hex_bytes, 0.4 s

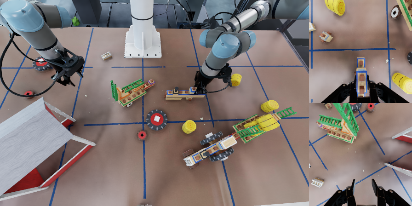R -347 528 360, 0 100 0, -46 0 -89, 55. L 263 610 371, 0 100 0, 3 0 -100, 32. Camera 700, 4 90 42, 100 -5 0

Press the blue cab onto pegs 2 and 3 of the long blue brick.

8008008008008008005E8800804825800800800BF9
